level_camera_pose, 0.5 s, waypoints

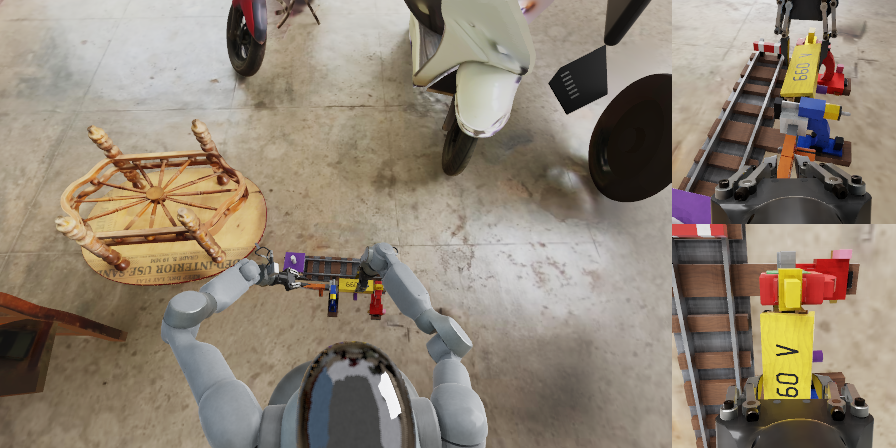R 72 1413 457, -26 97 -3, -6 -5 -100, 55. L -130 1390 462, 69 71 12, 17 0 -99, 18. Camera 1541, -1 88 47, 100 1 0
R518853364474597497494495400055 L467847365569571512517500401018

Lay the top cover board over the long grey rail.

R518854364475597503494502400015 L467848365569571512517500402017
